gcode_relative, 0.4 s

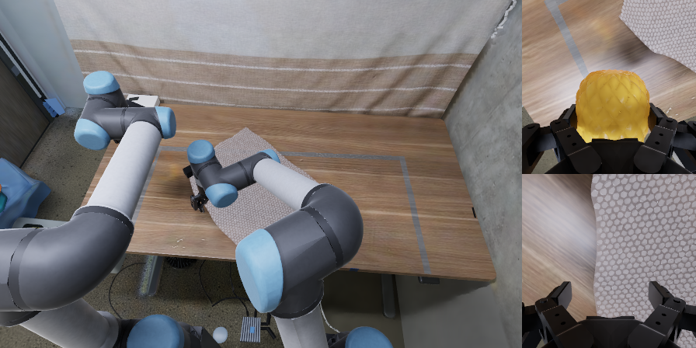R 453 193 73, -1 0 -100, 64 -77 0, 85. L 520 424 245, 0 0 -100, -42 -91 0, 73. Camera -88 -5 1046, 57 3 -82, 5 -100 0

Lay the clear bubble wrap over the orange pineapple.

T1 G91 G1 X0.4 Y-0.6 Z0.5 A0.0 B-0.2 C0.1 S84.9
T2 G91 G1 X0.0 Y0.0 Z0.0 A0.0 B0.0 C0.0 S33.0
